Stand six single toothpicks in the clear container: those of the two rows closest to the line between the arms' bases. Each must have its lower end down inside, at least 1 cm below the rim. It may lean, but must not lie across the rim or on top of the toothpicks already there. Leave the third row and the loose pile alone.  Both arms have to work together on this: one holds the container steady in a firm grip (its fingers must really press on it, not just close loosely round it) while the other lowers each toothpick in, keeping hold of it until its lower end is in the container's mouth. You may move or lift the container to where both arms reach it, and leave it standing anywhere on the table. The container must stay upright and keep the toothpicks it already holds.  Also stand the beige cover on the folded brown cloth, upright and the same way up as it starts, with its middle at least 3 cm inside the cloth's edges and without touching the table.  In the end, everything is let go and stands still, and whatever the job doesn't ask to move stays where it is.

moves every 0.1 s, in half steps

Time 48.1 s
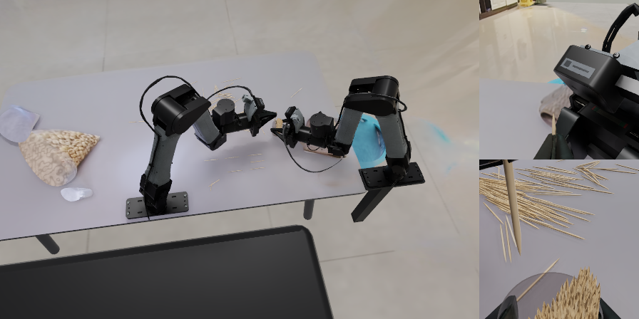C559 R533750437417525549551499586037 L533731434595504530530497405001

L502496500
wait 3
L500510502
L502524500
L502538500
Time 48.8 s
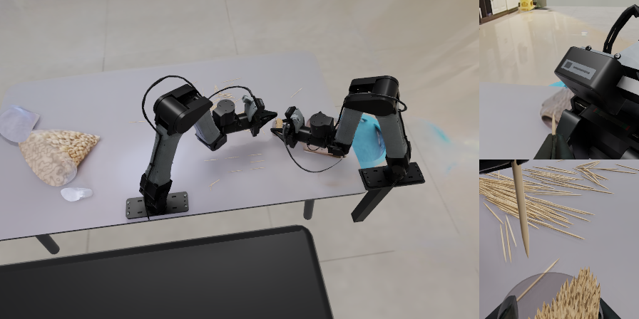C559 R533750437417525549551499586037 L533732435595503530530498405001

L500546500
L500540500
L500534500
L498528500
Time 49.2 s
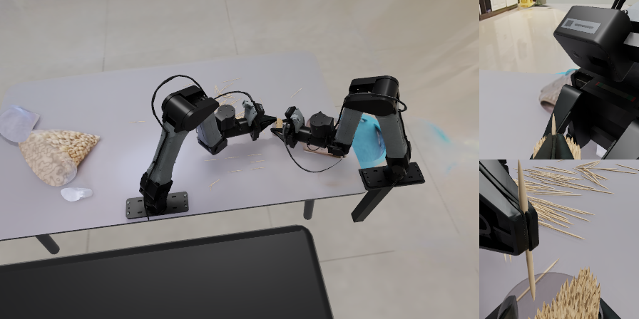C559 R533750437417525549551499586037 L533738435595503530530498405001

L498522500
L498514500
L500510500
L500506500498500501519
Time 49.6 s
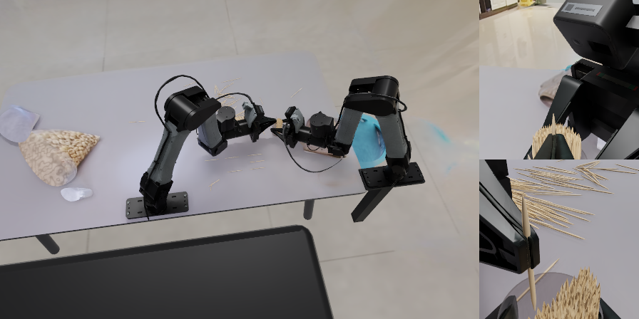C559 R533750437417525549551499586037 L533740435595504530530498405001

L498506500498500501519
L498506500498500501511
L498506500
L498506500
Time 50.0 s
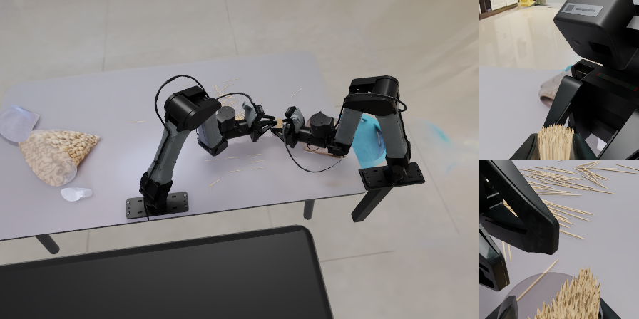C559 R533750437417525549551499586037 L533740435595504530530497405019

L498506500
L498506500
L498506500
L498506500
L498504500
L498504500
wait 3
L475492483499500504500
L451480467498500508500
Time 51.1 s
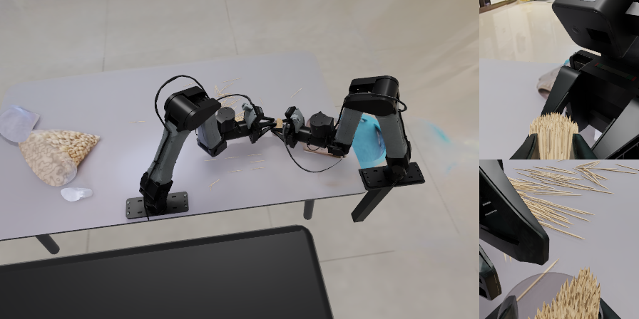C559 R533750437417525549551499586037 L531743433595508529530495405019

L444472453496504532500
L449454456498506547500
L455440451509512554500
L458444448513514555500
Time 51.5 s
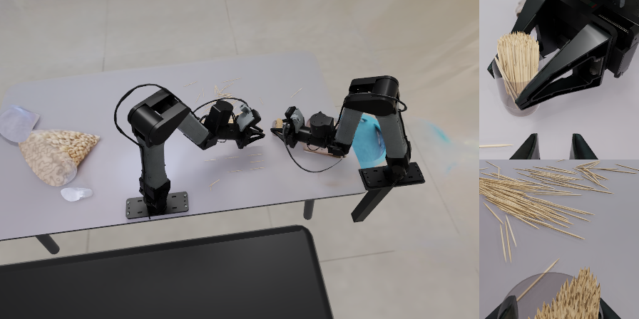C559 R533750437417525549551499586037 L520744422587546521530487405019

L463454451514514559500
L474450458516516558500
L476448465518516558500
L475456467516516560500
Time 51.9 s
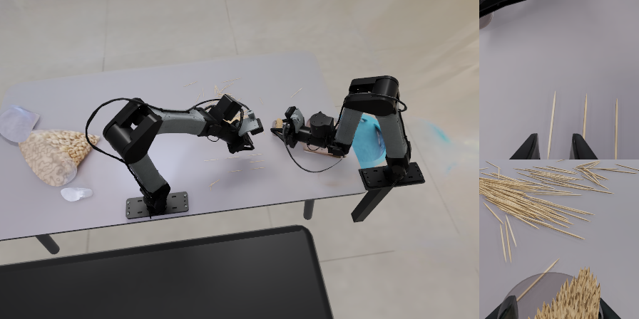C559 R533750437417525549551499586037 L510743409561579508525490404019

L473462468511514561500
L471466468509512560500
L473478470507512562500
L473492470503510567500
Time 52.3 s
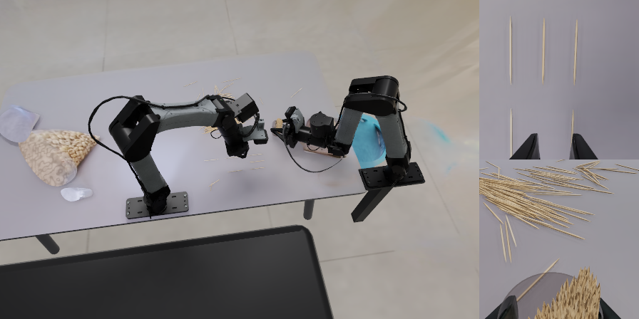C559 R533750437417525549551499586037 L503740399525597499518494402019

L477516476502508556500
L482534481505506547500
L488554491506502526500
L498564500508500510500
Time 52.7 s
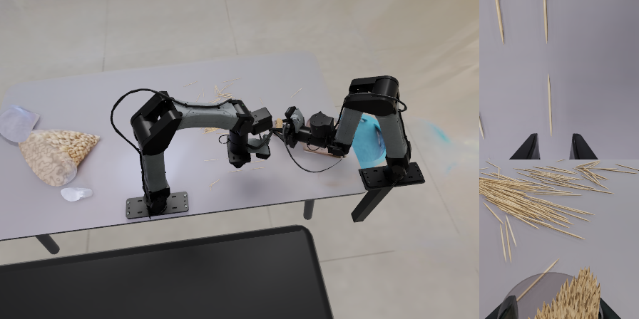C559 R533750437417525549551499586037 L500746394500600496515496401019

L497560503506498501500
L490556498
L492546498
L496538499
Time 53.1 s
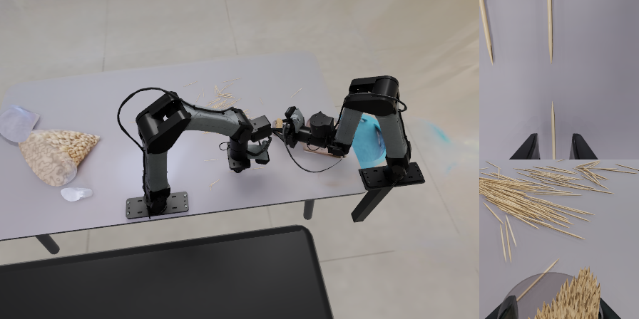C559 R533750437417525549551499586037 L499755394499600497515498401019

L496528499
L496524499
L498514500
L498510500
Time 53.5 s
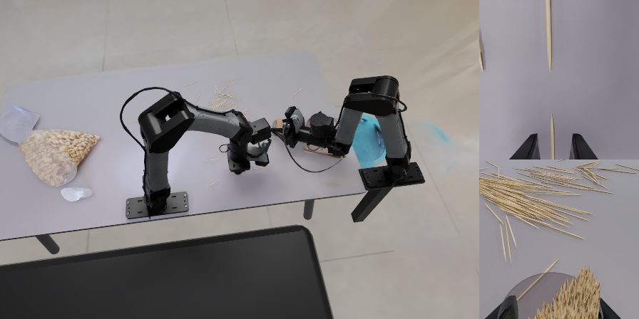C559 R533750437417525549551499586037 L499757394499600497516497401019

L498510500
L498510500
L498510500
L498510500
L498510500
L498510500
L498510500502502500495
L498510500502502500495
L499510498501502502495
L497510497501500502495
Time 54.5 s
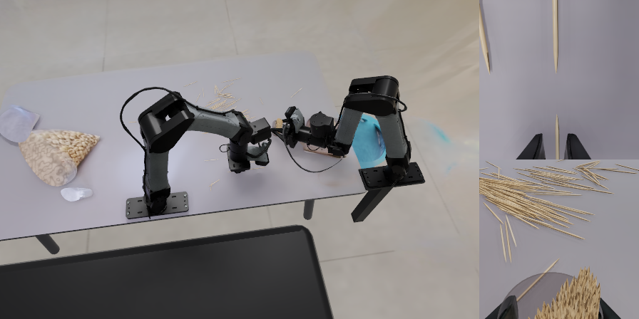C559 R533750437417525549551499586037 L499757395499600499516499401012

L497510495500500502495
L497510495500500502495
L496510493498500501495
L495510495498500501495
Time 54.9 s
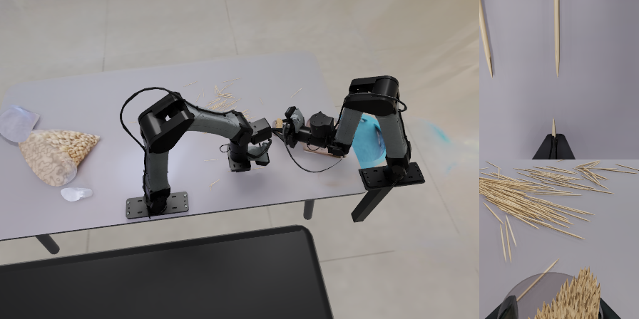C559 R533750437417525549551499586037 L500757395499600500515500401001

L493510494
L493510494
L493510494
L493510494
L498486501499500504509
L502460509
L513450522503500486500
L534444536509498463500
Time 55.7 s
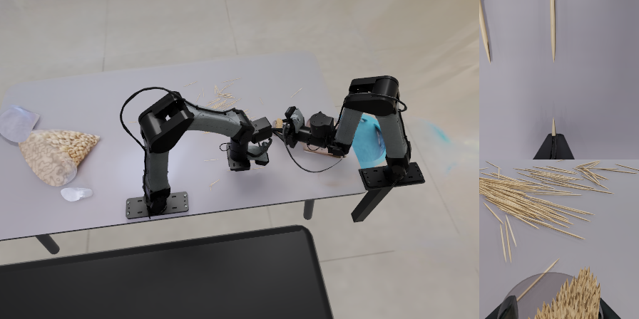C559 R533750437417525549551499586037 L500755395499600499516499401001

L535442542513498450500
L527440540512498447500
L524444537509500451500
L525448538507500450500
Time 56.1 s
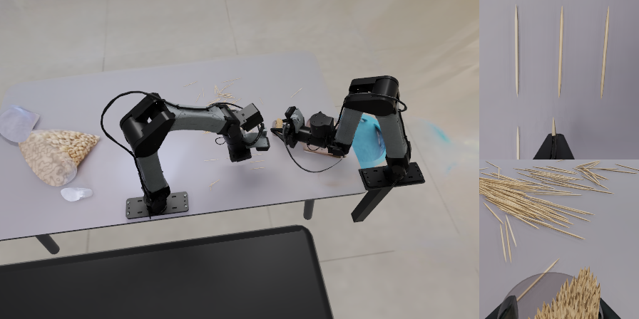C559 R533750437417525549551499586037 L505749403526596508520503402001

L527448538507502450500
L528446536507502450500
L530446537509502449500
L528444536509502449500
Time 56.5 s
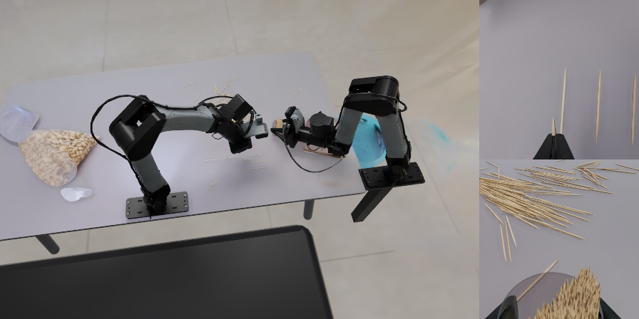C559 R533750437417525549551499586037 L510744412551585515523503403001

L526444534509502449500
L526444534509502449500
L525444531507502450500
L523444531505502450500
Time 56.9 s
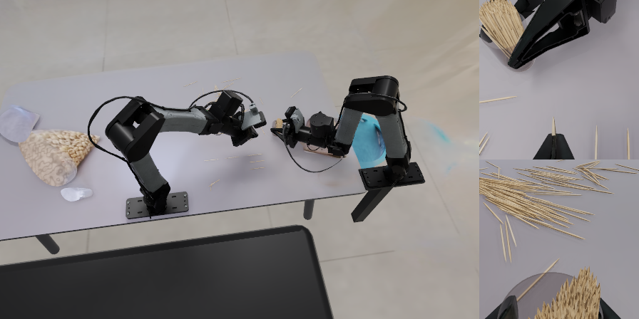C559 R533750437417525549551499586037 L516738420572566522525504403001

L525444531505502450500
L523452531502502451500
L522466526499502454500
L519476523499502456500
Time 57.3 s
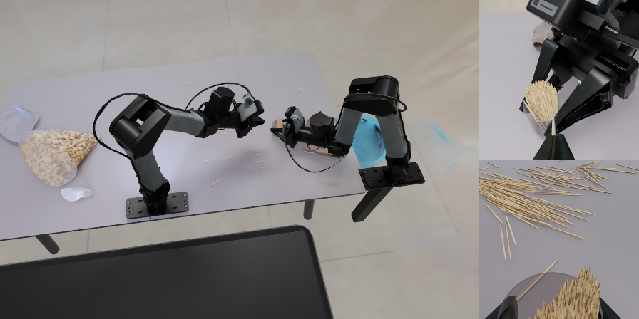C559 R533750437417525549551499586037 L522730427588540527528505404001

L521480524497500456500
L522482526497500456500
L531496524494500457500
L538508522494500457500
